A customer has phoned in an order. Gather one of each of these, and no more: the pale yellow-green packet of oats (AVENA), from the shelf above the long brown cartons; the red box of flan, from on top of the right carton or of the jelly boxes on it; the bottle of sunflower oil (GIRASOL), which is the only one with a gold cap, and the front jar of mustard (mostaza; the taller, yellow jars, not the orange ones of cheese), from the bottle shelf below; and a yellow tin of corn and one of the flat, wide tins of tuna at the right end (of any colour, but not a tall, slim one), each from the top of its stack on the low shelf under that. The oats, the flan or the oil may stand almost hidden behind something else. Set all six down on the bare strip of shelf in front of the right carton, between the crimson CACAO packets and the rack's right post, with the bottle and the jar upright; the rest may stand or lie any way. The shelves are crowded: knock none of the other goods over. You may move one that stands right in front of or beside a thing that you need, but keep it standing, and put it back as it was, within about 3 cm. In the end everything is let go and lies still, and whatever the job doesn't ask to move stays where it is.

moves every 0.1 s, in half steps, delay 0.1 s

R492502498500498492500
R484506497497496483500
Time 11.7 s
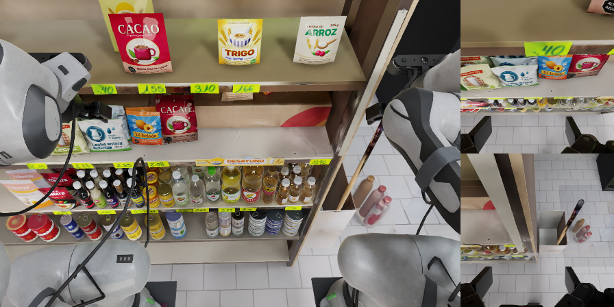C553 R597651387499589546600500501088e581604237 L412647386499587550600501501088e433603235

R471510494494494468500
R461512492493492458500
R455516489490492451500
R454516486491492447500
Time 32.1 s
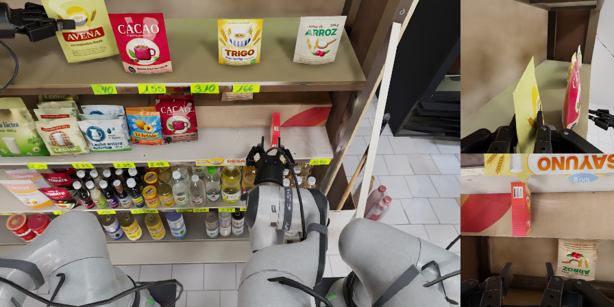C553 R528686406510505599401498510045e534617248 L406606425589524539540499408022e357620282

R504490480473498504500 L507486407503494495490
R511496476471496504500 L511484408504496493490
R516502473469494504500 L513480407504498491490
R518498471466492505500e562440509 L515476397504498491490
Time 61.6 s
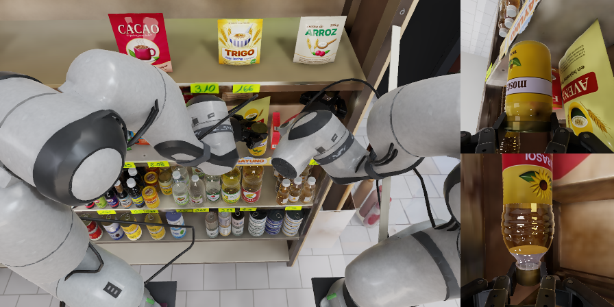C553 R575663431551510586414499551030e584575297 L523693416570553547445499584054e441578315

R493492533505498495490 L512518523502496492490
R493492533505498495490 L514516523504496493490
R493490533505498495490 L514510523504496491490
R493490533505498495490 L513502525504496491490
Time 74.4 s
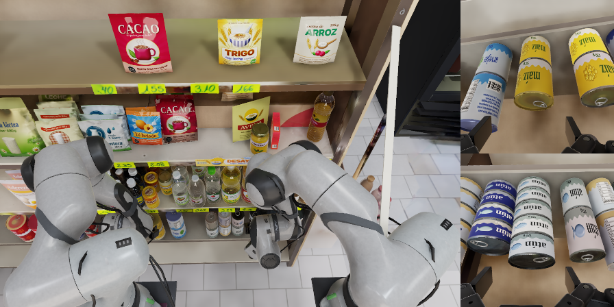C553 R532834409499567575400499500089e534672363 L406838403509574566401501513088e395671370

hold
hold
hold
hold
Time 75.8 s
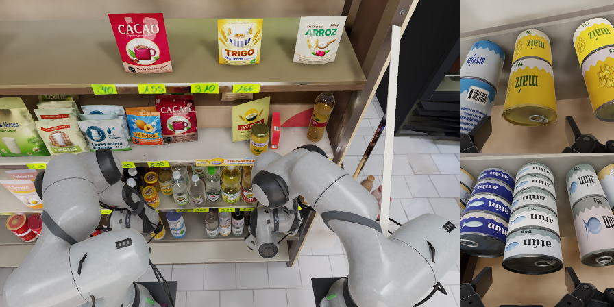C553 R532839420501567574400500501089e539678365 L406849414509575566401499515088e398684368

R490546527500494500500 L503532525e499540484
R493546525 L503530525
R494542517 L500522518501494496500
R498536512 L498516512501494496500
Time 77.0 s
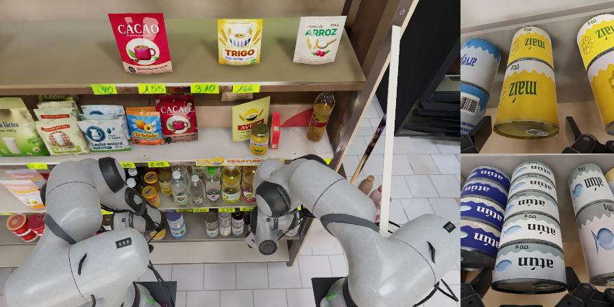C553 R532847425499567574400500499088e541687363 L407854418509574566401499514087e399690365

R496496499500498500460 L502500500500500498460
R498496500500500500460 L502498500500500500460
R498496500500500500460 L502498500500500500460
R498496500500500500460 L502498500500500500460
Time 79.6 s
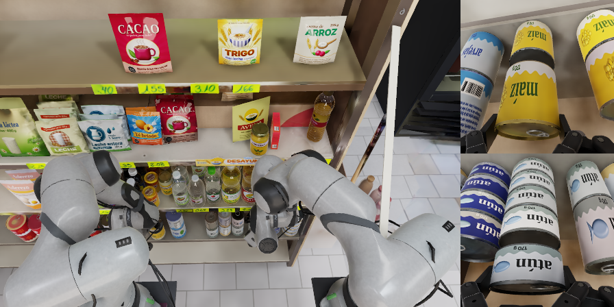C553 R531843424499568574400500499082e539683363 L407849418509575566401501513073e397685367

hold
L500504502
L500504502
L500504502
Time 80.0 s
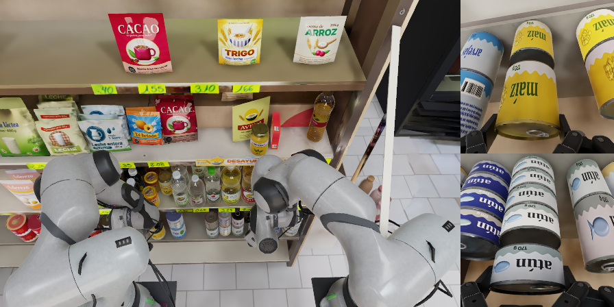C553 R531843425499567574400500499082e539683363 L407849418509574566401500513073e397684367

R499498477 L501492478
R500490453 L499482455
R499482426 L500468431
R497474407 L498456414
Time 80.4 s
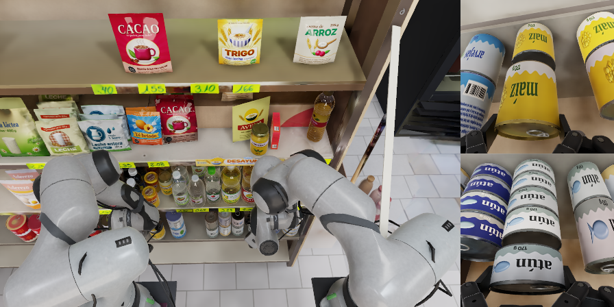C553 R532842421499567574400500498082e537682362 L408848414509574567401500513073e395683366

R496470409 L497450416
R498458410 L502436421498502500490e450434494
R504450413 L510426424498506500490e450426494
R506446422 L516424432498506498490
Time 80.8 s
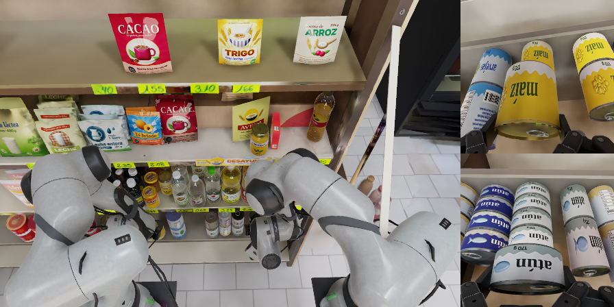C553 R531839407497567574400499497082e532677360 L407843401508575566401499513073e390677366

R510416422498508498490 L536396436498514498490
R512390423498510498490e462388488 L554374438499524496490
R514358431498512498490e466358487 L571350445499530496490
R510382453500508498490 L557376463501524494490
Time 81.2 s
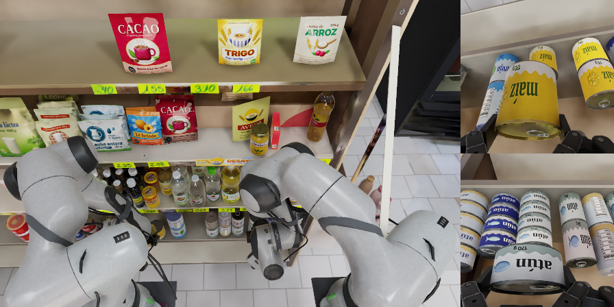C553 R533829396499567574400500499082e528667359 L411831392512576564402499520073e386666366

R510370461500508498490 L560366468501526494490e493376496
R515360468500508498490 L565358473501528494490
R521344470500510500490 L576344471501532494490
R520330473500510500490 L579332474501534496490
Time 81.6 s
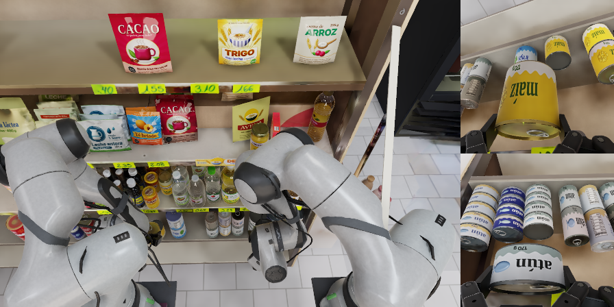C553 R535812391501567574400500502082e525650356 L419815388520576562405499531073e386650366

R514366482500508500490 L559370480501526496490
R511362486500506500490 L557368479498526498490
R513358488 L561364480496528497490
R516344491498506500490 L573350483496532497490
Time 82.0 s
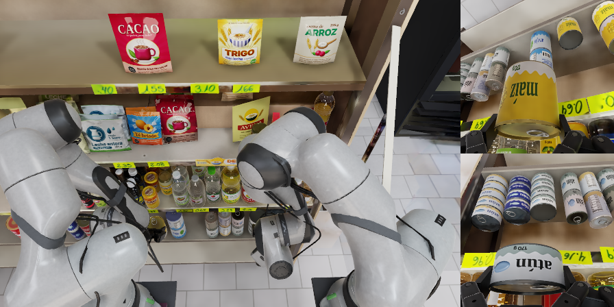C553 R538794389503567574400500504082e528631354 L427797386526575561408499540073e389632364

R518330493498506498490 L580336488496534497490
R513368499498506498490 L559372492498528498490
R514362501 L557370491498526498490
R518358504 L559366490496526497490
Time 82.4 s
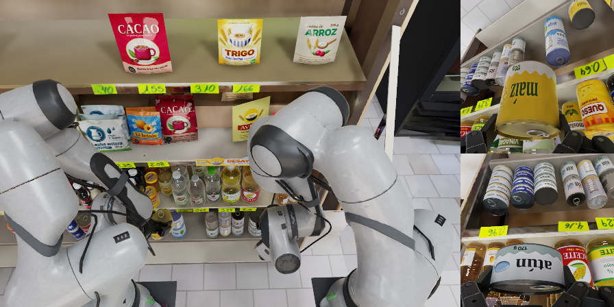C553 R540775387504567574400498507082e535612347 L437779385533575558414498551073e395614358

R521344506497502495490 L571354490495526495490
R524328511 L578340496495526495490
R526316514 L578332498495526497490e638340365
R518356514 L552372497496520499490e615378387
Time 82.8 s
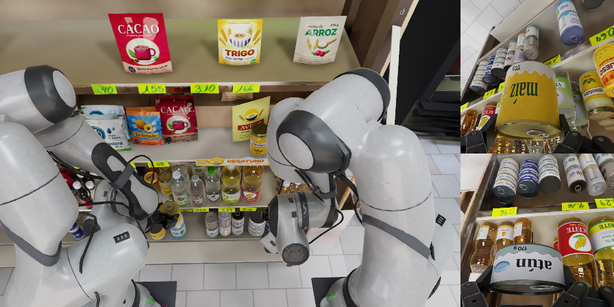C553 R544756387505568573400499508082e546595338 L448760385542574553421501561073e405598348

R519356518 L550372496496518501490
R524352523 L556370495496516501490
R530338535 L569358502496516501490
R531322545 L574346507495516503490
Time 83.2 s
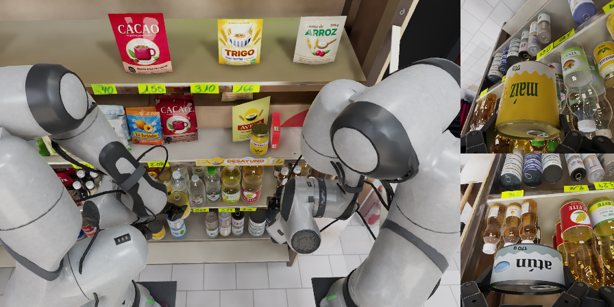C553 R548742387506568573400499508082e561583326 L456746384546574549425503566073e419585334

R522356539 L549380508497510505490
R522360539502496500490 L547376512498508508490
R522366539504494499490 L550370516500504508490
R525370554504494499490 L560356525501502506490
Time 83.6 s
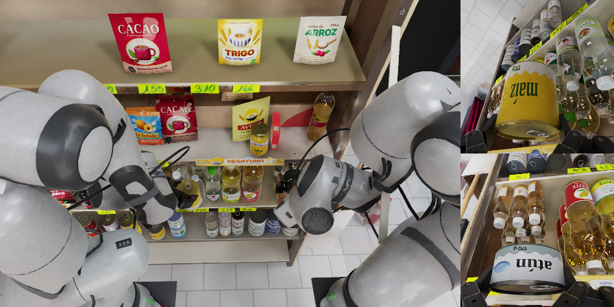C553 R552724391506569572400499509082e581576309 L466730385550574545430504571073e436577311

R528368571506494499490 L571342533503500507490
R524396583506494499490e533502438 L567350532505498507490
R518426590505496497490e503500484 L559362531505494505490
R510450590505494497490 L546384526505494503490
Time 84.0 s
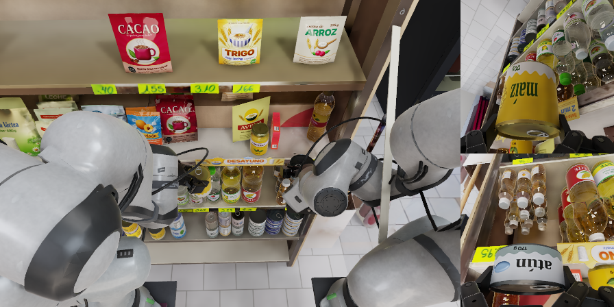C553 R556712397505568573400498508082e591575297 L477712388550575543432503573073e444577286

R502472598503494496490 L541394529504492503490e477516415
R499488604501494496490 L540398533504492503490e472512437
R500498600 L538408534504490503490
R500506608 L541420560504492501490
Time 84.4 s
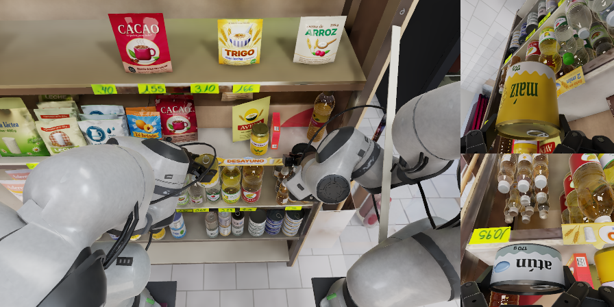C553 R557708405505566575400499507082e589575300 L482700389549575544432502573073e442580273

R498512618 L540432584506492499490
R498516610 L533456607504492499490
R494520599 L528478622502492500490
R491524574 L521500633500494502490
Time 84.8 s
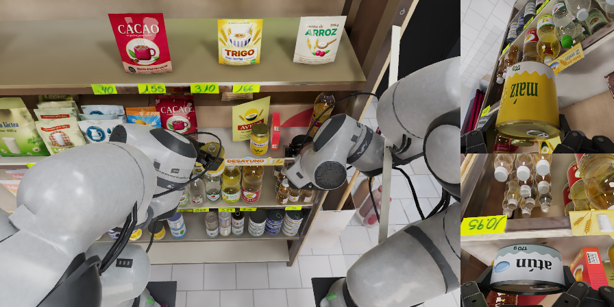C553 R559711417505566575400500508082e584576311 L487693397549574547430501571073e442579277

R489526555 L520512639
R488524540 L520516637
R488518536 L522516631
R490510537 L519510612
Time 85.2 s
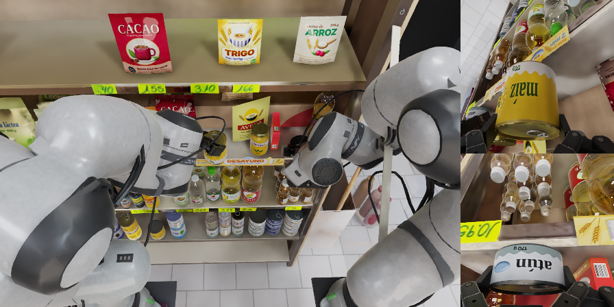C553 R558716419505567574400500507082e580577317 L488695408548574546429502571073e442576292

R493504535 L518510592
R493504533 L515510575
R493504531 L512510558
R493504531 L511510547505498503490
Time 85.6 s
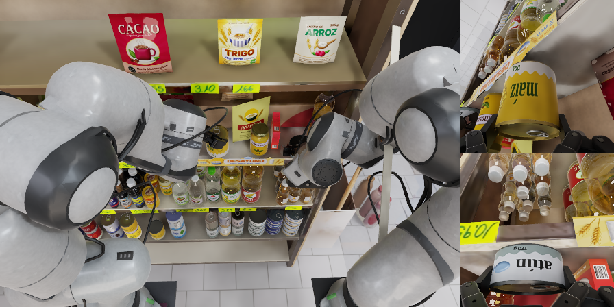C553 R558716419504567574400499507082e579577318 L489700416549575545430502571073e440576306

R493504531 L508508540506496501490
R493504531 L507506536506496501490
R494504529 L507502536506496501490
R496504522 L507500536504494503490
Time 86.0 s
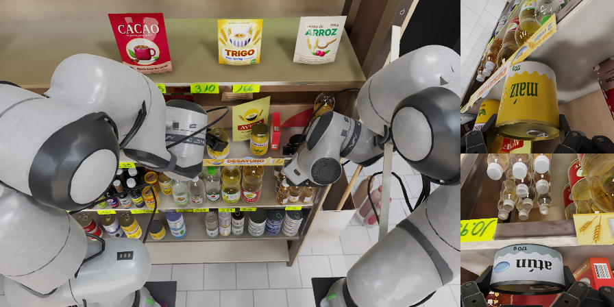C553 R558716422505566575400499507082e578577319 L490704417549575545431502572073e439577312

R495504513 L507500536504494503490
R497504505 L505506534504496503490
L504506531
R499504496 L502504531
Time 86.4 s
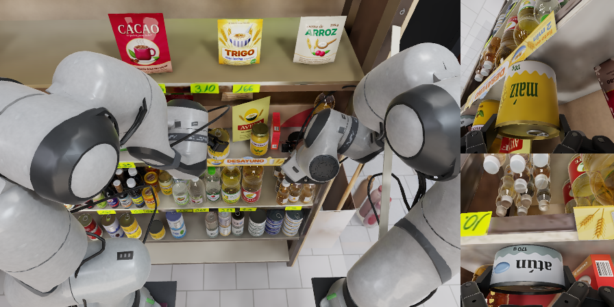C553 R557716424505566575400500506082e577578321 L490704418549574547430501571073e438577314

R499504494 L500504529
R501504494 L500504529
R501504494 L501504527
R501504494 L499504526
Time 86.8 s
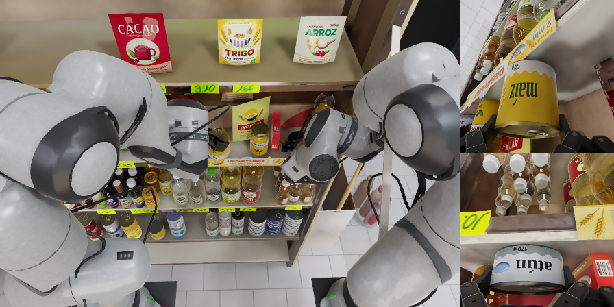C553 R557716424505566575400500506082e577578321 L491704418549574547430501571073e438577314

R501504494 L499504524
R501504494 L498504520
R501504494 L498504512
R501504494
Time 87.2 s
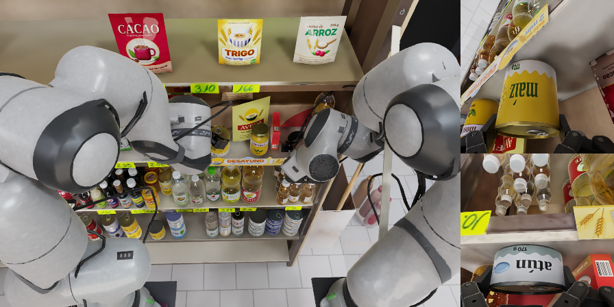C553 R557716424504566575400500506082e577578321 L490705422547574548429500571073e438578318

R501504494 L501500496
R501504494 L502500492
R501504494 L502500490
R501504494 L502500490
R501504494496498499514 L502500490498500500514
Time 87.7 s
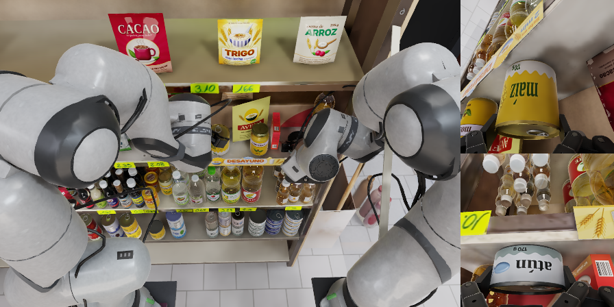C553 R557716424504566575400500506082e577578321 L490705422547574548429500570073e437578319

R501504494496498499507 L502500490498500500514
R501504494498500500507 L502500490498500500514
R503500496 L501498494500500500508
R502492502 L500494500
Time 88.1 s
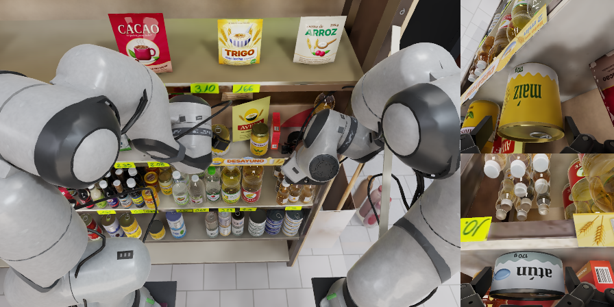C553 R557718423504567574400500505089e577578322 L491706421547575547429500571087e437578319

R501486504 L500490502
R501484504 L500490502
R501486504 L500490502
R502488502 L500492502
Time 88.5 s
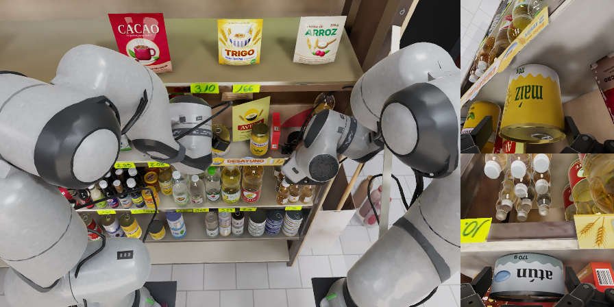C553 R557718423504567574400500505089e577578322 L491706421547575547429500571087e438578319

R502488500 L500492502
R502490498 L500494502
R502478480 L488478489
R502466462 L477464475
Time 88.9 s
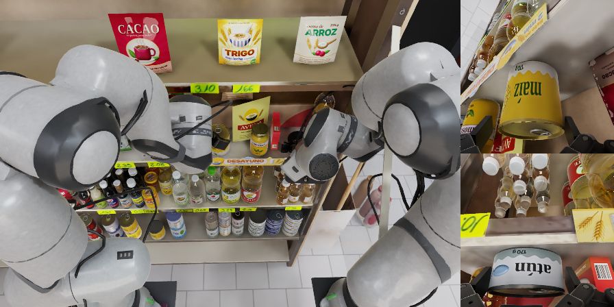C553 R557716424504567575400499506089e578578320 L490704422547574548429500570087e438578316

R499452438 L460444459
R494438421 L446430446
R483436413498504498500 L429434438500500498500
R476438411498508498500 L419442436
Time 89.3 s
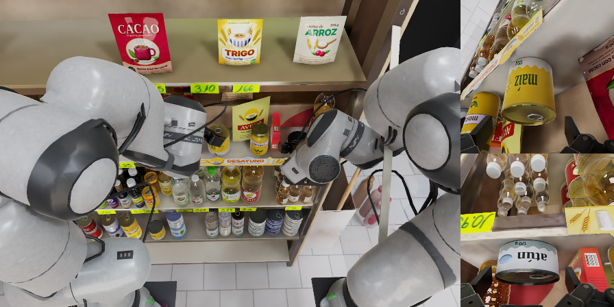C553 R556711418505567574400499508089e582576313 L486698419546574549428499569087e439576306

R474448419500510498500 L423456437498500500500
R471460424501514496500 L420470442498500500500
R468468430501520494500 L417480446496498499500
R461474433502524492500 L413486449496498499500
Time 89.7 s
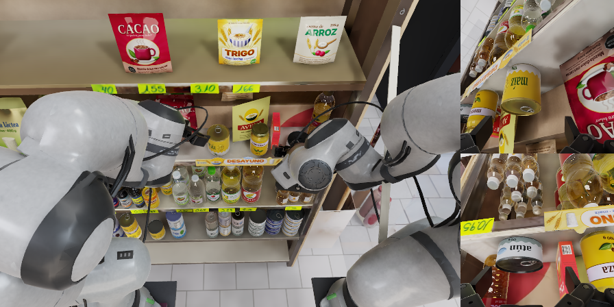C553 R549703406510568573401497516089e588575298 L472690412544574551425499566087e441577286

R468482446502518492500 L431492459
R474488456501514494500 L431492461496500499500
R481492463499512494500 L427492460496498499500
R482492468499512494500 L417490458
